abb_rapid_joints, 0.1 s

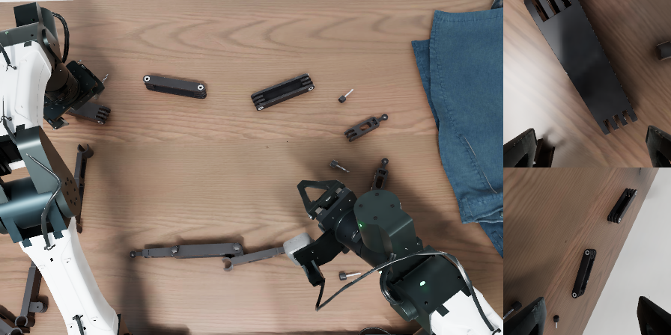R joints 35 53 25 -5 -5 -101, 248 -66 151, 65 53 -54, 33 45 83, 57. L joints 12 135 115 -65 -1 -30, 466 366 64, 9 4 -100, 69 -72 4, 73. Camera 30 19 907, 34 1 -94, -2 -100 -2
T_ROB_R: MoveAbsJ [34.6,52.8,24.7,-5.0,-4.9,-100.9], vmax, fine, tool0;
T_ROB_R: g_MoveTo 57.3;
T_ROB_L: MoveAbsJ [12.2,135.0,115.5,-65.0,-0.9,-30.2], vmax, fine, tool0;
T_ROB_L: g_MoveTo 72.5;

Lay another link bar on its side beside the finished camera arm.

T_ROB_R: g_MoveTo 57.6;
T_ROB_L: MoveAbsJ [12.2,139.2,122.1,-66.4,-6.3,-40.3], vmax, fine, tool0;
T_ROB_L: g_MoveTo 73.2;
